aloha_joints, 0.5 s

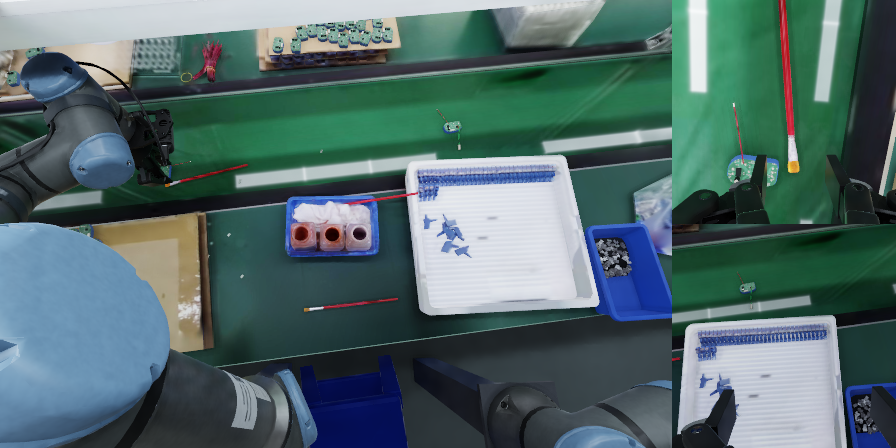R joints -73 -55 -111 -76 82 15, 380 -371 430, 50 0 -87, -2 -100 -1, 88. L joints -61 -112 -105 -53 89 108, 565 462 59, 1 -2 -100, -98 -17 0, 42. Camera 225 77 738, 28 -2 -96, -3 -100 1
[-1.066, -1.954, -1.838, -0.920, 1.551, 1.886, 0.48, -1.279, -0.953, -1.936, -1.321, 1.427, 0.264, 1.00]

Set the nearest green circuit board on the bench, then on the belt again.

[-1.047, -2.059, -1.718, -0.933, 1.569, 2.014, 0.80, -1.279, -0.953, -1.936, -1.321, 1.427, 0.264, 1.00]
